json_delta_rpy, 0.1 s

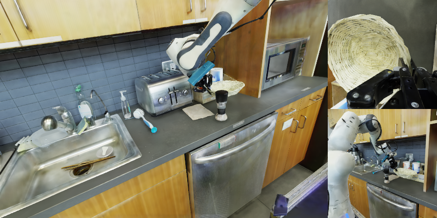R 618 28 109, -15 -56 -82, 23 78 -57, 7. Camera -36 613 435, 83 -37 -42, -46 -88 -14

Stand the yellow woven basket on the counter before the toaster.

{"arm": {"position": {"x": -0.2, "y": 3.8, "z": 16.6}, "rotation": {"roll": 0.1, "pitch": -0.1, "yaw": 0.8}, "grip": 0.00}}
